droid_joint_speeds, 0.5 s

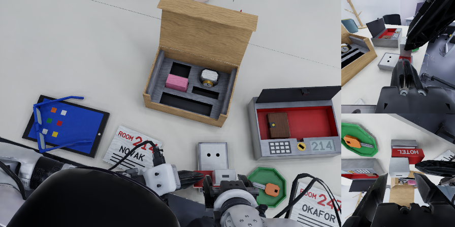R joints -29 -73 26 -59 -55 -35 72, 190 -109 91, 52 19 -83, -33 94 0, 52. L joints -34 48 -78 -34 -35 5 27, 179 -64 65, 51 -82 -25, -85 -52 -1, 0. Camera 96 -36 669, 29 10 -95, 33 -94 0

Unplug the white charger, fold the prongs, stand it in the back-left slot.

[0.01, 0.02, 0.02, 0.01, -0.05, 0.00, -0.01, 0.35, 0.04, -0.04, -0.02, 0.14, 0.06, -0.10, -0.05, 1.00]
